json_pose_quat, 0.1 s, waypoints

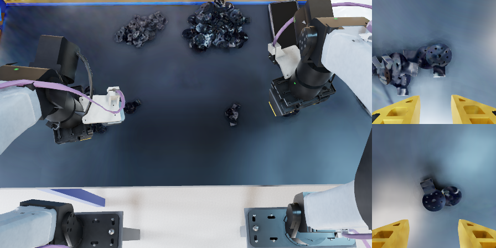R 249 -235 55, -1 -1 -100, 31 -95 1, 42. L 219 208 54, 12 2 -99, -98 -18 -12, 23. Camera -12 -23 701, 33 2 -95, -2 -100 -3
{"right": {"position": [0.249, -0.235, 0.055], "rotation": [0.005, 0.988, 0.157, -0.004], "gripper": 0.042}, "left": {"position": [0.219, 0.208, 0.054], "rotation": [0.047, -0.769, 0.637, -0.039], "gripper": 0.023}}

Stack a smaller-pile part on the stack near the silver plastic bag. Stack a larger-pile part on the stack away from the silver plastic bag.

{"right": {"position": [0.249, -0.235, 0.037], "rotation": [0.000, 0.987, 0.159, -0.004], "gripper": 0.043}, "left": {"position": [0.219, 0.208, 0.034], "rotation": [0.047, -0.768, 0.637, -0.036], "gripper": 0.022}}
